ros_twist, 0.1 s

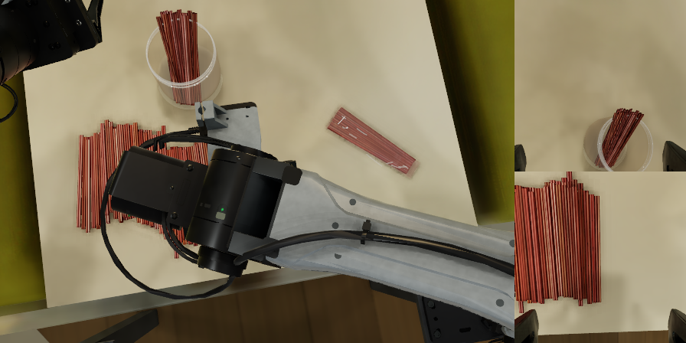R 190 4 123, 19 -3 -98, -2 -100 2, 80. L 395 154 236, 63 -28 -72, -4 -94 34, 80. Camera 121 -3 729, 15 -2 -99, -16 -99 0

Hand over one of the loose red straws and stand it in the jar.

right_twist: {linear: {x: -0.073, y: 0.011, z: -0.117}, angular: {x: 0.03, y: 0.34, z: 0.00}}
right_gripper: {position: 0.037}
left_twist: {linear: {x: 0.000, y: 0.000, z: 0.000}, angular: {x: 0.00, y: 0.00, z: 0.00}}
left_gripper: {position: 0.038}
